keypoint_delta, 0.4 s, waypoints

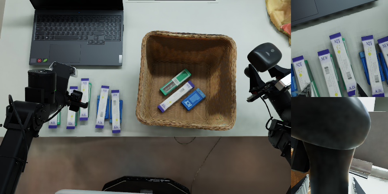R 335 689 263, -52 -17 84, 85 0 53, 46. L -240 755 191, 9 89 45, 96 5 -28, 50. Camera 914, 0 97 23, 100 0 0

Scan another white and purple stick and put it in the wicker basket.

R500500500539500524461501476 L363594498500498506486506487
